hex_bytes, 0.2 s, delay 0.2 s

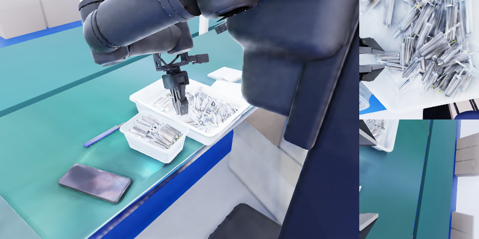R 146 352 1085, -74 57 35, 43 1 90, 107. L 7 517 778, 21 90 -39, 44 -44 -78, 19. Camera 571, 0 58 81, 100 0 0

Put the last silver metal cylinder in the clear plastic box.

80080080080080080000080D7E68377FF82E7C8D48
